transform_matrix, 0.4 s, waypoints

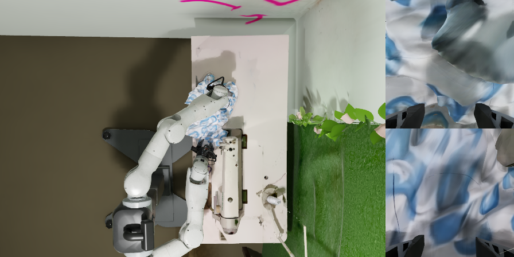R 335 347 54, 21 57 -79, 93 -37 -2, 38. L 421 663 34, 10 26 -96, -96 29 -2, 37. Camera 262 484 1988, 0 -3 -100, 100 -2 0
right matrix: 0.307 0.928 0.212 0.335 0.733 -0.373 0.569 0.347 0.607 -0.019 -0.794 0.054; gripper: 0.038
left matrix: -0.274 -0.957 0.098 0.421 -0.920 0.291 0.264 0.663 -0.281 -0.018 -0.959 0.034; gripper: 0.037

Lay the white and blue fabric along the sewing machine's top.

right matrix: 0.305 0.930 0.207 0.333 0.738 -0.368 0.566 0.347 0.602 -0.020 -0.798 0.052; gripper: 0.000
left matrix: -0.280 -0.955 0.098 0.422 -0.920 0.296 0.257 0.660 -0.275 -0.018 -0.961 0.032; gripper: 0.000
